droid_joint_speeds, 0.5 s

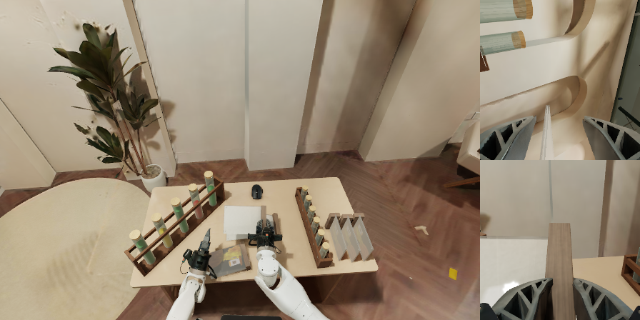R joints -70 -70 47 -107 38 21 -51, 559 -64 228, 98 1 -18, 0 -100 -3, 23. L joints 91 -66 -71 -83 -104 -8 -43, 510 181 208, 85 -25 47, -50 -9 86, 39. Camera -59 8 1243, 71 3 -71, 3 -100 -2

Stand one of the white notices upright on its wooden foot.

[0.01, -0.01, -0.09, -0.01, -0.12, -0.04, -0.04, 1.00, -0.06, -0.03, 0.01, 0.09, -0.04, 0.09, -0.08, 0.55]
